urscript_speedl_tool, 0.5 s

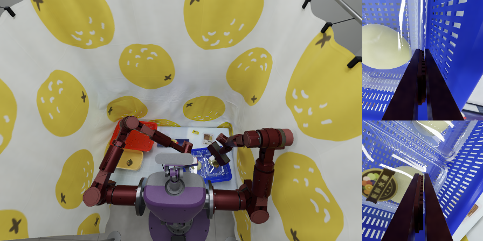R 215 1181 427, -23 97 11, -57 -23 79, 0. L 33 1213 375, 9 99 14, -98 11 -13, 0. Camera 1310, -1 84 54, 100 1 0

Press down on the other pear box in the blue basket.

speedl(in_tool([-0.004, -0.008, 0.034, 0.00, 0.00, 0.00]), a=5) # right
rq_move(255) # right
speedl(in_tool([0.005, 0.003, 0.030, 0.00, -0.01, 0.00]), a=5) # left
rq_move(255) # left
